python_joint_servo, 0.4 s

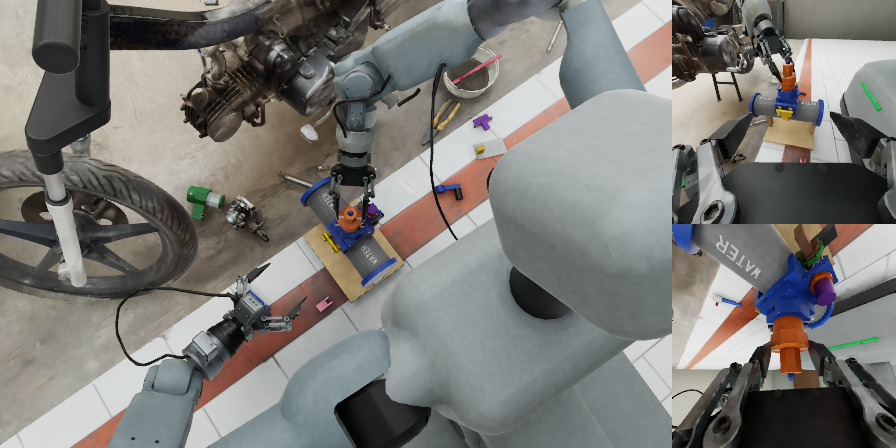R joints -156 -73 78 79 -134 -23 54, 288 43 265, -59 42 -69, -60 -80 2, 50. L joints 53 -4 43 -96 -48 -47 35, 237 225 297, 24 -91 -33, -96 -27 3, 101. Camera 48 229 1376, 21 -13 -97, -53 -84 0
right.servo_j([-2.717, -1.275, 1.367, 1.381, -2.337, -0.408, 0.940])
right.gripper.move(0.050)
left.servo_j([0.919, -0.073, 0.745, -1.674, -0.835, -0.813, 0.612])
left.gripper.move(0.101)

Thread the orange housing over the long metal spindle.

right.servo_j([-2.725, -1.279, 1.365, 1.373, -2.341, -0.412, 0.936])
right.gripper.move(0.009)
